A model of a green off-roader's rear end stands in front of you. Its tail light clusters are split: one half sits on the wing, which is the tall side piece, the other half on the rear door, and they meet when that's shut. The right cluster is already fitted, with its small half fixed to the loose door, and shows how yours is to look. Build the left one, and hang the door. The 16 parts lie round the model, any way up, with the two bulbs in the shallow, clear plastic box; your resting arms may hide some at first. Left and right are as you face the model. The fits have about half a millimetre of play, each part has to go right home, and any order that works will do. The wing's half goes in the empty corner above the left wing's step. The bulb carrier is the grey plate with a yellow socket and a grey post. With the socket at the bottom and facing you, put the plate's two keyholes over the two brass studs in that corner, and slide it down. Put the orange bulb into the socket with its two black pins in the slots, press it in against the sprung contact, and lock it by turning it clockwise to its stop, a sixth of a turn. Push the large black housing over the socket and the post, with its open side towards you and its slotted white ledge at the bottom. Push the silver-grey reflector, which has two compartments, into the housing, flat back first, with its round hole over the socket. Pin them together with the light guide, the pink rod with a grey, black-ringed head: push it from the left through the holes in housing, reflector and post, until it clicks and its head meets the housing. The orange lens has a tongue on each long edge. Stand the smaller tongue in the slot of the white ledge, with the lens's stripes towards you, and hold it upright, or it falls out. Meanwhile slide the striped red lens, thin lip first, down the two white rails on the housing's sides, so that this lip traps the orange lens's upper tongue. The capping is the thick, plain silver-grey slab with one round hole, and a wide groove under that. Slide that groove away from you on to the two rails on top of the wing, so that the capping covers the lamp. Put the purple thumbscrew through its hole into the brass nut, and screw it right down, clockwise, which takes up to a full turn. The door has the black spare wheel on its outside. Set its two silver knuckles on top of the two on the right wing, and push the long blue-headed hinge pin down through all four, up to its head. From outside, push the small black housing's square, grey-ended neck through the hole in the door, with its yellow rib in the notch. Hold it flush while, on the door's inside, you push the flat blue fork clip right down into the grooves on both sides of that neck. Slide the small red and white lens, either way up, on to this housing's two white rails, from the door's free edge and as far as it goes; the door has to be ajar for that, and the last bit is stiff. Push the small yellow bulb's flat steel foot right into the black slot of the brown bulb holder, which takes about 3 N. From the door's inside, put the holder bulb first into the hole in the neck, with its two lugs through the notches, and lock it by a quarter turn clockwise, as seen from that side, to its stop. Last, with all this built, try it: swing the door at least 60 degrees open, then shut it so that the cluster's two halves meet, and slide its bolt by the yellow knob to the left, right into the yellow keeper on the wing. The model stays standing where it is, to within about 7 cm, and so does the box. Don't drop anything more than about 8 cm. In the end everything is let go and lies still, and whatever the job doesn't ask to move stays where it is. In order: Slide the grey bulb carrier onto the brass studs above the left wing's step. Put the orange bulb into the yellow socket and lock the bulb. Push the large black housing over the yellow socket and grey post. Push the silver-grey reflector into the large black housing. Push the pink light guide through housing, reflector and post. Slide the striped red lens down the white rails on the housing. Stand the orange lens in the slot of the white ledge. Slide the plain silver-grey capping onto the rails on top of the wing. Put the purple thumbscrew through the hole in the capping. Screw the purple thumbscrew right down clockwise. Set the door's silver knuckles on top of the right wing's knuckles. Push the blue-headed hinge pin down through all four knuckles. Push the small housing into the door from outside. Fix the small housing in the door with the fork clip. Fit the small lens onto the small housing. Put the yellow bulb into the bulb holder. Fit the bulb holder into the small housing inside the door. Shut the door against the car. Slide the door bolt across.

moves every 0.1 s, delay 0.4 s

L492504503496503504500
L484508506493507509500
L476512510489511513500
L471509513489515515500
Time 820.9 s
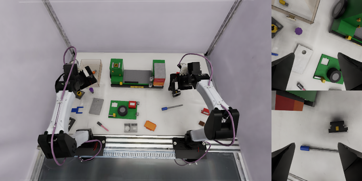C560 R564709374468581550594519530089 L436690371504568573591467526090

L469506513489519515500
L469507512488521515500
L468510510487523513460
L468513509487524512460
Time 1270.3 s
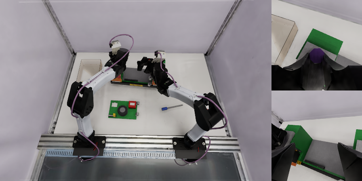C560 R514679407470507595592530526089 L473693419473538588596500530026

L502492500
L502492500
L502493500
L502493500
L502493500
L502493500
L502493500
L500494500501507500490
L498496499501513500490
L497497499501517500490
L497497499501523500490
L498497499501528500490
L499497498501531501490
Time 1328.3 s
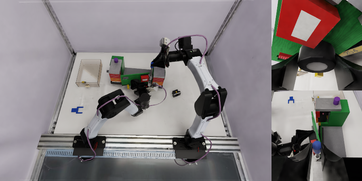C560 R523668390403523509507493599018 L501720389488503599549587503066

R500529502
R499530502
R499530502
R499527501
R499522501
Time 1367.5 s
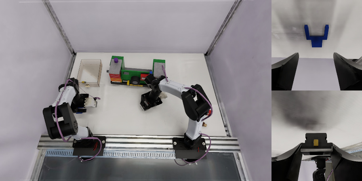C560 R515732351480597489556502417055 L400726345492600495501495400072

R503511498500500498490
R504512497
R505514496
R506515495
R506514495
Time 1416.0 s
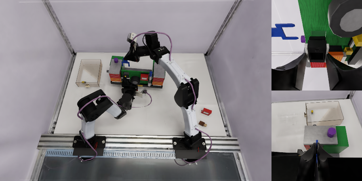C560 R482671403403523510509491599003 L483706387511504599499600496039

L499503502
L499503502
L500504502
L500504502
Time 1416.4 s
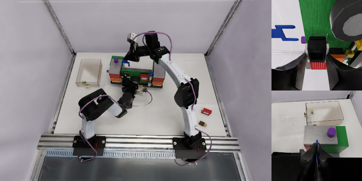C560 R482671403403523510509491599003 L483706389510503599500600497039

L500503502
hold
hold
hold
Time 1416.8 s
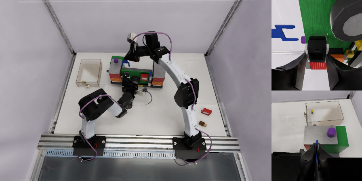C560 R482671403403524510509491599003 L483706389510503599499600497039

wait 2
L500499502
L501500504
L501500505
L501501506
L501503506
L502503506
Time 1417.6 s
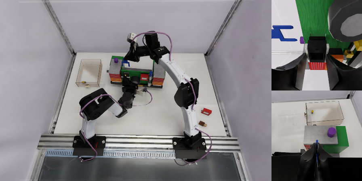C560 R482671403403524510509491599003 L483706390509503600500600497039

L502504504
L503504503498502502490
L503504502498502502490
L503504502498502502490
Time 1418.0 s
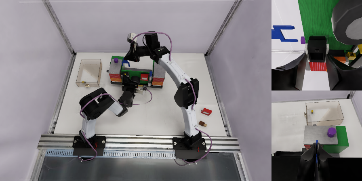C560 R482671403403524510509491599003 L482705392508502600501600498039

L503504502498502502490
L503504502498502502490
L503504502498502502490
L503504502498502502490
L503504502498502502490
L502504502498502502490
L502504502498502502490
L503504502498502502490
L503504502498502502490
L500499495500501500490
L498495489501500499490
L497497480
L497499472500501499490
L494499466499501499490
L495494466500501497490
L493490473502500496490
L492492486502498496490
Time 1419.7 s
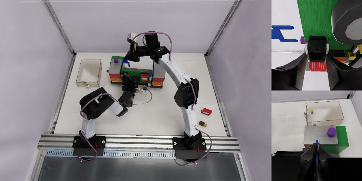C560 R482671403403524510509491599003 L482706391508503600500600497039

L492496496501497497490
L493495501502497496490
L494495501502497496490
L496495503502497497490
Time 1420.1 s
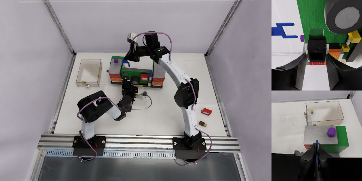C560 R482671403403524510509491599003 L483707383513505599497600495039

L497496504501498497490
L499498506
L499501506
L500501504
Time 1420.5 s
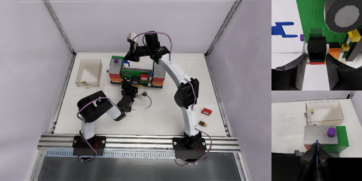C560 R482671403403524510509491599003 L483707384512505599497600495039

hold
L500501498
L500501497
L500501497
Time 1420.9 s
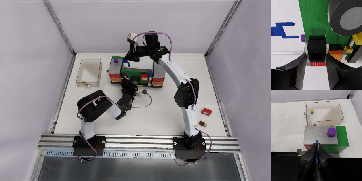C560 R482671403403524510509491599003 L482706387511504599498600496039

L499501497
L499500497
L498498498
L498498498
L498499499
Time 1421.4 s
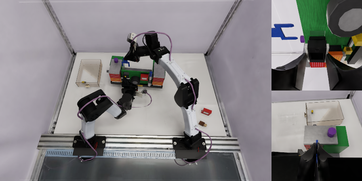C560 R482671403403524510509491599003 L483707387511505599498600495039

L498500499
L498501499
L498501499
L499502499
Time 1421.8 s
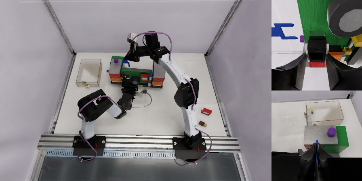C560 R482671403403524510509491599003 L483706387511504599499600496039

L499502499
L499502499
L500502502
L501501505
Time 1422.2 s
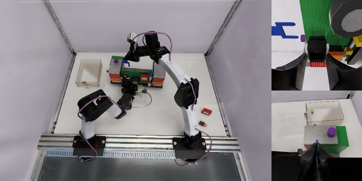C560 R482671403403524510509491599003 L482706387511503599500600497039

L503501507500500502490
L504501509
L505499508
L505495508
L504493507
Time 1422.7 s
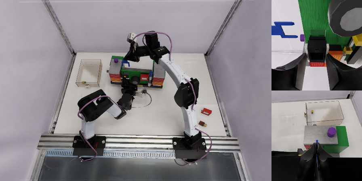C560 R482671403403524510509491599003 L482707387510504599500600496039

L503494507
L503495506
L503495506
L503496505
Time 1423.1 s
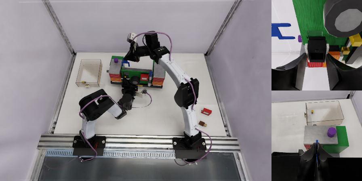C560 R482671403403524510509491599003 L483708387510505599499600495039

L503498503
L502501501
L502502500
hold
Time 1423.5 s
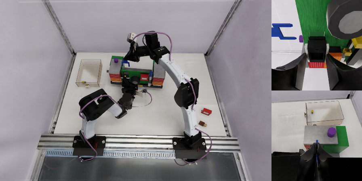C560 R482671403403524510509491599003 L483706389510503599500600497039

hold
hold
hold
hold
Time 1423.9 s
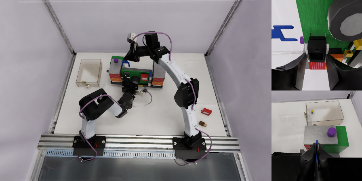C560 R482671403403524510509491599003 L483706389510504599499600496039

L500499502
L500499503
L500499505
L499499506
L499500506
L499500506
L500500506
L500500506501500499490
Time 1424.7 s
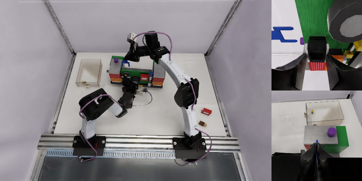C560 R482671403403524510509491599003 L483706390511504599498600496039

L501499504
L500499502
L501498501
hold
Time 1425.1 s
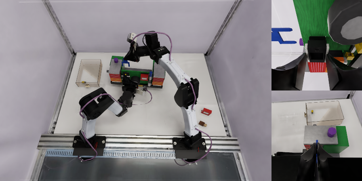C560 R482671403403524510509491599003 L483707391510504599498600496039

hold
hold
hold
hold
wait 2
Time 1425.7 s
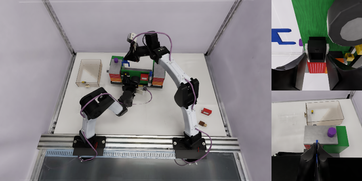C560 R482671403403524510509491599003 L483707392510504599498600496039

L501499504
L501499506
L501499506
L501499506
L502499506
L502500506
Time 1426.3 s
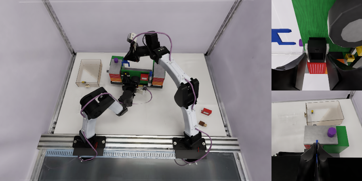C560 R482671403403524510509491599003 L483707393510503599499600497039

L501500506
L502500506
L502499506
L502499506
